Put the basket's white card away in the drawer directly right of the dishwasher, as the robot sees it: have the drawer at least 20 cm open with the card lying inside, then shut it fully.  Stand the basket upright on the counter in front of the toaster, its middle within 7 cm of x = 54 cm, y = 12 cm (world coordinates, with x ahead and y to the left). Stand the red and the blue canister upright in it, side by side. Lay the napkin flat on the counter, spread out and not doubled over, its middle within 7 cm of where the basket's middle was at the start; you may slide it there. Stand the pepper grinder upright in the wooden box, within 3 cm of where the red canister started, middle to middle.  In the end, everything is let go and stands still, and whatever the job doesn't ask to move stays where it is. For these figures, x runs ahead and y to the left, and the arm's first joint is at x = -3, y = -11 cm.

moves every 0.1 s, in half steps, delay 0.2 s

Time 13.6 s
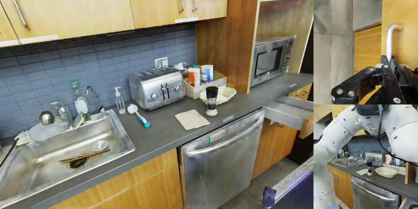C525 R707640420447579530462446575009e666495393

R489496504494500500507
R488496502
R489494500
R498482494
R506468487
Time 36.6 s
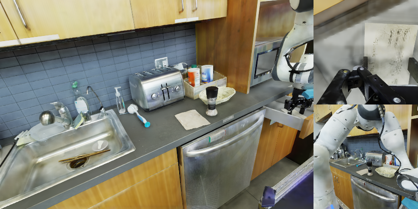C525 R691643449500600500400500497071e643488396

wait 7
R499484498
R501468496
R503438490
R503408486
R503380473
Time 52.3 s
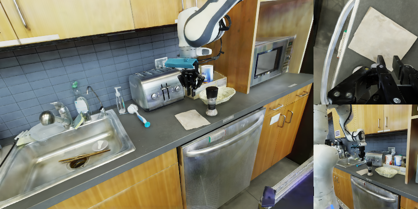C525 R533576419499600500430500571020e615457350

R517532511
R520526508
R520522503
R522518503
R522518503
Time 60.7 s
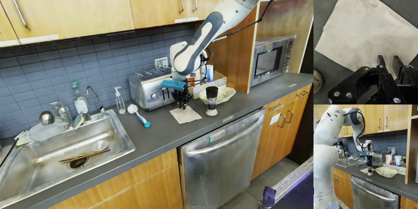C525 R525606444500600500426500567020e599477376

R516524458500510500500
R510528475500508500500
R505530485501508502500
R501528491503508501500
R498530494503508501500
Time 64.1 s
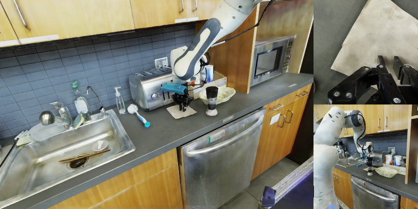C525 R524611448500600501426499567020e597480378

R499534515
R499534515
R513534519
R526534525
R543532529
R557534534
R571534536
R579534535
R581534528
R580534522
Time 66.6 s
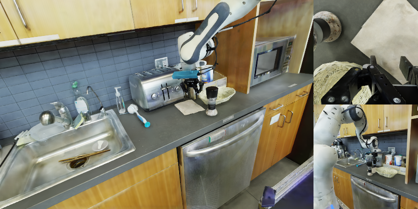C525 R543596456510600498416509554043e604474376

R504484505492454467500
R501486508492454467500
R501486508492454467500
R499484509492454467500
R499484509492454467500
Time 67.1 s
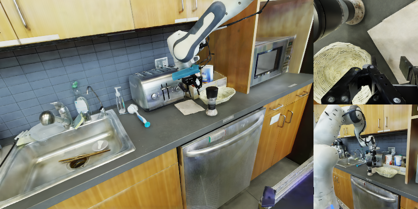C525 R545592454529596499408528527043e600476376

R499482509494454466500
R501482508494456466500
R499482509495460468500
R499482509493464470500
R499486509495472476500
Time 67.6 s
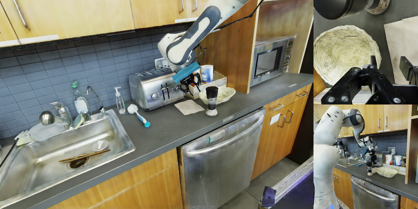C525 R547588454546589506411546498043e595479376

R497488510498478482500
R497492510500486487500
R496494508501492491500
R496496508502496493500
R496496506502498493500
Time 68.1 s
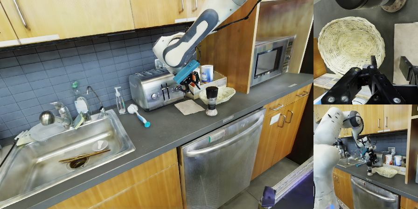C525 R547586455554584511418555483043e593480375

R496498506502498493500
R495498504
R495500504
hold
hold
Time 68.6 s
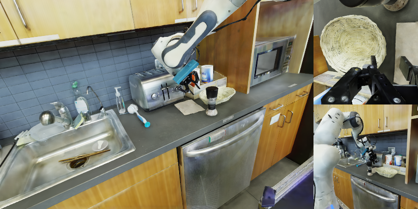C525 R547586455556582512420557482043e591481375

hold
hold
hold
hold
hold
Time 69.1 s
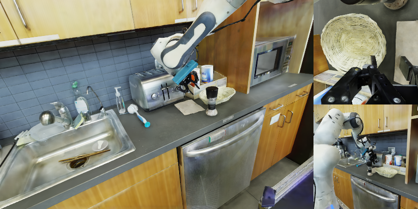C525 R547586456556582512420558482043e590482375

R506508500
R511518502
R522536509500502500500
R533554514501504502500
R538564516
R537566514
R532556512
R525546506502502506500
R520538503502502506500
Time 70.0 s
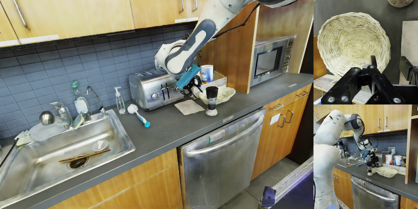C525 R553594458558581511421559483043e590484377

R517532500502502506500
R515530501504502505500
R511524500504502505500
R510524498504502505500
R510524498504504505500
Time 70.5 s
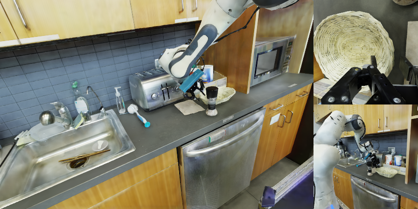C525 R556599460558581510421559482043e591486379

R513524500504504505500
R513524500505504507500
R509520501505502507500
R506516498505502507500
R503512497504502505500
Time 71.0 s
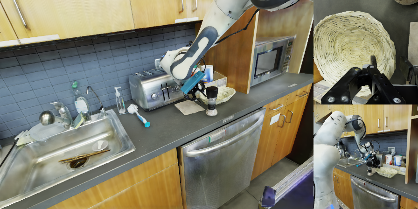C525 R558602460558581510421559482043e591486380

R503510497504502505500
R501510497504504505500
R501510496504504505500
R502508495504502505500
R503504497
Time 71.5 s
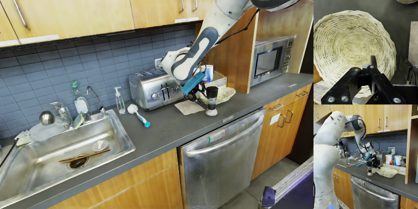C525 R558603460558581510421559483043e591486380

R503500497
R502494495
R501490496
R498490494
R499494496
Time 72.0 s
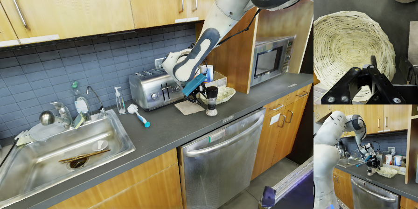C525 R559605460557582511420558484043e591486380

hold
hold
hold
hold
hold
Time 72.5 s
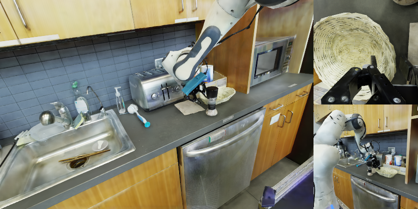C525 R558603459556582511420557484043e592485379

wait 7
R499502503500500500460
R499502503500500500460
R498502501500500500462
R499502503500500500472
R499502503500500500482
R499502503500500500492
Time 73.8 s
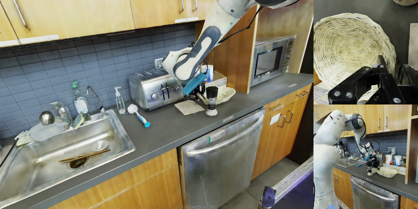C525 R559603459556582511420557484014e592485379

R498502501498500501493
R498502501498500501493
R498502501498500501493
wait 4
R498488501
R497474499
R497446499
R499418496
R501382491
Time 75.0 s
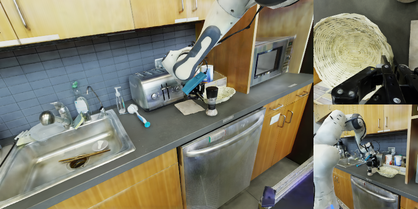C525 R558602461556582512419557485008e592484379

R504352488497498499493
R505334485497496499493
R506328481497494499493
R499346473497492499493
R491366465496490499493
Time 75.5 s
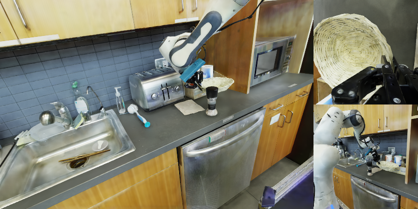C525 R557583463555582513419557484007e595479376

R477394449495484498493
R465416438497478497493
R450440427497474497493
R445456420498470494493
R457468424500472494493
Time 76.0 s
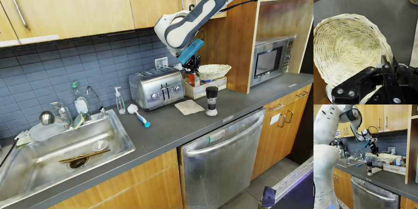C525 R551563459553583518420556476007e598472369

R460474425500470494493
R462478426502468493493
R458478426502466495493
R474480446505474496493
R473484444505470496493
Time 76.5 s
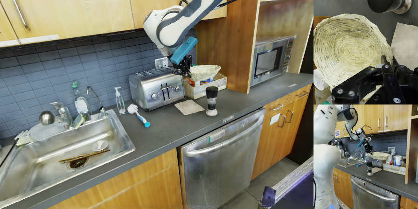C525 R538560447550583524426555461007e597470363

R470486443506464498493
R472488440504464499493
R470492430504458499493
R468494424505454496493
R484494440505462496493
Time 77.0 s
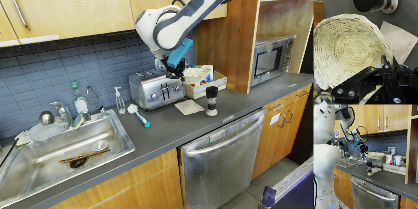C525 R527561437544583533434555448007e597467358

R491498440506458498493
R494504438506454498493
R497510433506448498493
R498512424506446498493
R499512422506444498493
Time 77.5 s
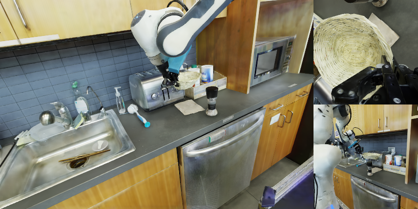C525 R519564426534583544449555434007e599464353

R499512422506442498493
R502512425504444499493
R503514427504444499493
R511524436504448499493
R517534443506452498493
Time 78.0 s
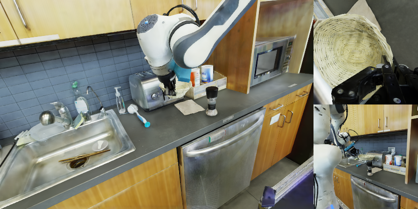C525 R512570414517583553474555421007e603461348

R528552455506458498493
R536566465504462499493
R539566473504468499493
R543572484503474501493
R541574489503480503493
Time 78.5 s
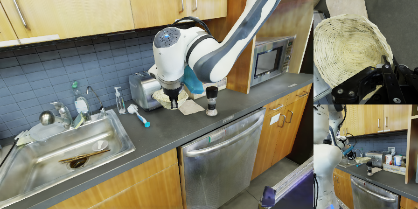C525 R512580405503583556498556417007e605460346

R536574493501484504493
R530558493501490502493
R521548494499494503493
R516540496
R512534498
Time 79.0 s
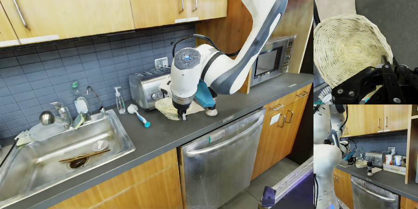C525 R516593403496582557508557418007e603461348

R513532500
R511526500
R509522501
R504518501
R503516501
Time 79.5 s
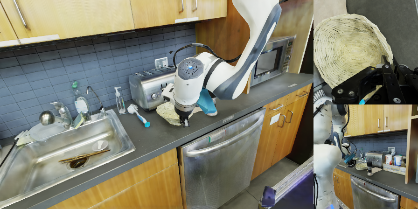C525 R518600403495583556509556418007e600463351

R504520501
R506522500
R506520498
R508518497
R508516497
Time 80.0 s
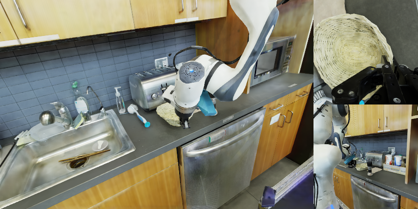C525 R517602403494582557508557419007e599464352

R508516497
R508514497
R508514497
R507514495
R509512495
R508510493
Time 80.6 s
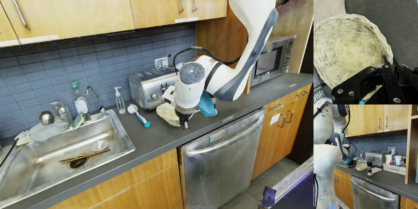C525 R517602404494582557508558419007e598464352

R506508493
R506508493
R506508493
R506506493
R505504496
R505504496499500498535
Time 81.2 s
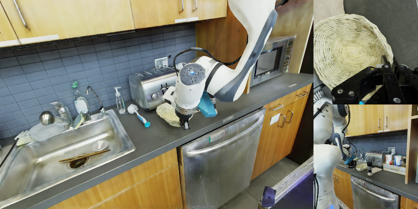C525 R517603404494582557508558419008e598464352

R505502496499500498535
R505502496500500500532
R500490500502500499523
R497482503503500501513
R497480503
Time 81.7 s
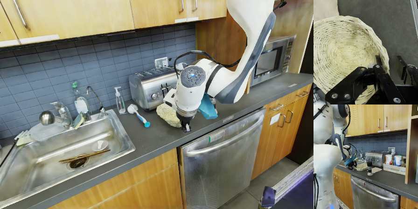C525 R518606403495583556509556418034e597465353

R497482503
R497482503
R499486503
R501492502
R504496501
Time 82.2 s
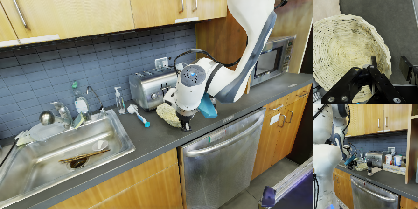C525 R518604403494582556508557418042e598465353

R506500500
R506502500
R507490491
R508478482
R509452467
R509432454
R513418459501502502500
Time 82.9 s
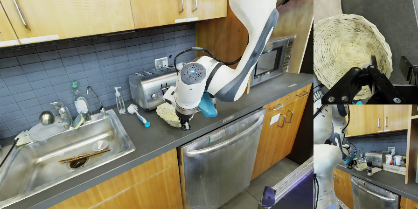C525 R518602402494582556508557418042e599464351

R516414469499504504500
R521416499495510510540
R525422523490516514540
R526422548487522522540
R527420567482526528532
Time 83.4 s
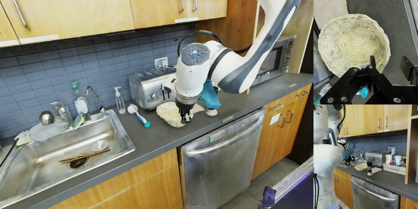C525 R518589397493583555502555417050e608458343

R531420584480528533522
R534420592481530535513
R536432591485528533500
R538444586488526530500
R535456577489524528500
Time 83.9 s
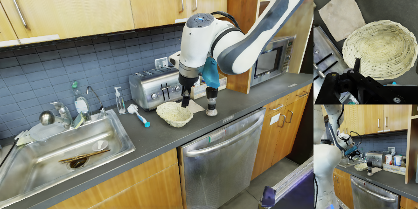C525 R523574410489587548476544414087e619455339

R536468576492522524500
R540476579493522522500
R543480582495522521500
R532486563495516517500
R533490567497516516500
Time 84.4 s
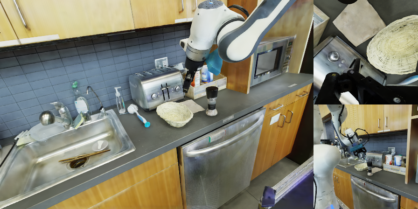C525 R531566425483588545455533417087e624454338

R536492570497516516500
R543492582498520518500
R534496569498514513500
R533498573499514515500
R533500577499516515500
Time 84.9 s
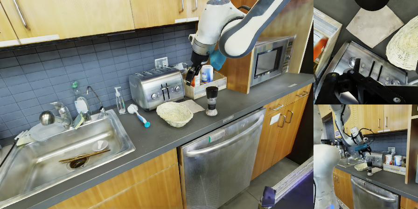C525 R538563437480587545441526424087e626454340

R539500588500520517500
R530504576500514513500
R530504583500516513500
R529502590498516513500
R533500601499520515500
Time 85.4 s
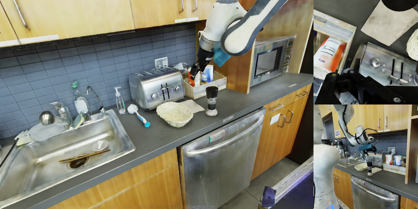C525 R546562448478586547430519432087e627454342

R526500588500514513500
R527502592502516512500
R531502595500516513500
R533500601500518513500
R526502588502514510500
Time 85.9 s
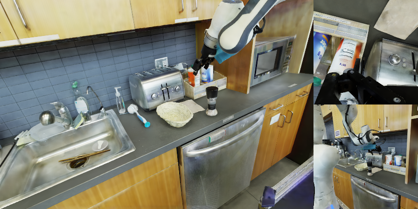C525 R553561459476585547420511441087e625455345

R524502583503512508500
R519504576503510508500
R518504572503510508500
R516504567502508506500
R514504561503508503500
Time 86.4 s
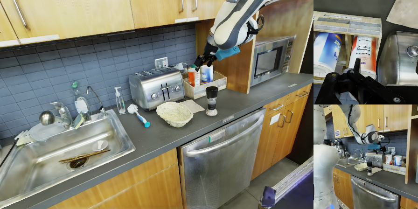C525 R559560470474584549414503449087e624456349

R508506550
R506506545503504501500
R506506545503504503500
R506506547503504503500
R508506546503504503500
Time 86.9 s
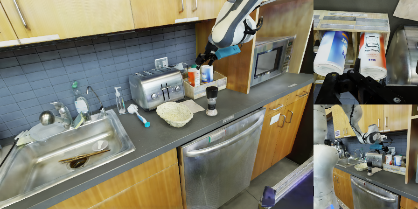C525 R562559475474583549412501453087e623456352

R506506547
R502506540
R498506535
R496508531
R496508529
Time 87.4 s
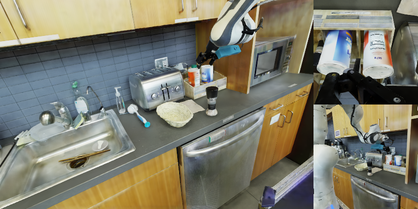C525 R563559477474583550411499455087e622457353

R498508529
R499508526
R499506520
R498502511
hold
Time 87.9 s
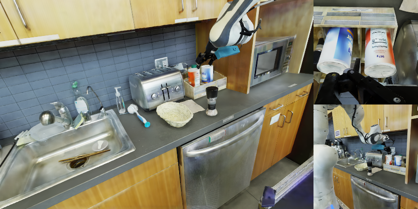C525 R563560480474582551411500455087e621458355

R499496498
R501496496
R502498495
R502498495
R502498495
R502498495
R502498493
R502498493
R502498495
R502498495
R502498493
R502500493
R502500493
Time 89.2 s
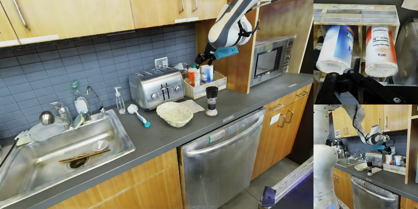C525 R563560482474582551411500455087e621458356

R502500495
hold
hold
hold
hold
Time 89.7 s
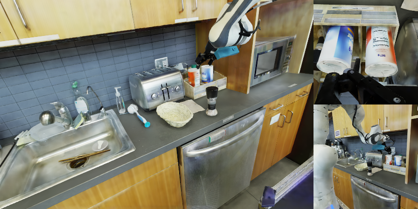C525 R563560481474582551411500455087e621458356

hold
R495510508
R491518516
R484536531
R475554548
R466564564
R460568576
R466554570
R469546571
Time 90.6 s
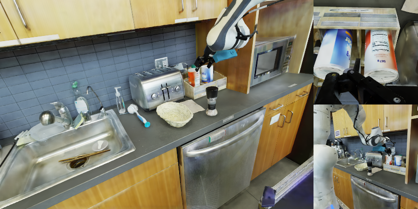C525 R561565483474583550411500455087e618460360

R472538570
R474528563
R475526560
R476524556
R478522551
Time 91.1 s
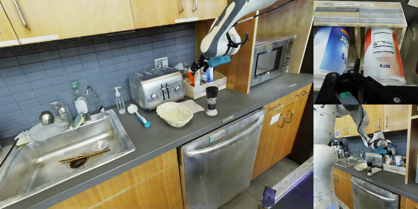C525 R557572491475583550411500455087e613465368

R480522546
R482520543
R483518540
R483518540
R482518538
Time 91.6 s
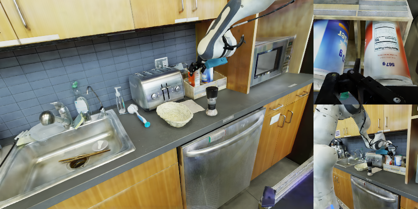C525 R555574495475582551411500455087e611468372

R486518533
R489516528
R491514522
R490514521
R492512518
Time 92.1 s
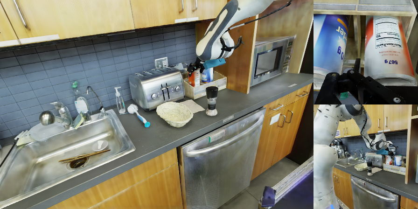C525 R554574498474582552411501455087e610470374

R492514518
R494512517
R496510512
R496506508
hold
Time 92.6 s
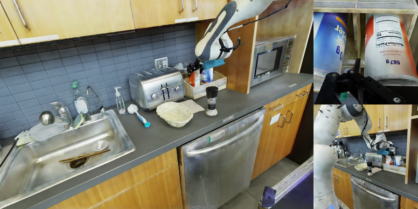C525 R553576500474582551411500455087e610471376

hold
R501496496
R502496495
R502498495
R502498495
R502498495
R502498495
R502498495
R502498495
R502498495
R502498495
R502498495
R502498495
R502498495
R502500495
hold
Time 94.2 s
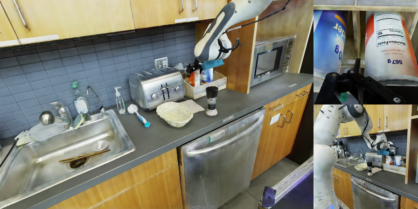C525 R553576501474582551411500455087e609472377

hold
hold
hold
hold
hold
